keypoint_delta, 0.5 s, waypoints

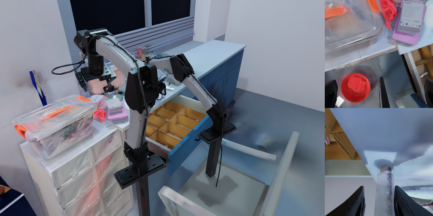R 1 659 1224, 45 82 35, -70 8 71, 36. L -282 394 803, -24 89 38, 82 -2 57, 98. Camera 702, 0 54 84, 100 0 0

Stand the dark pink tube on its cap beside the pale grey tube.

R487449467499500513492491520 L500500500
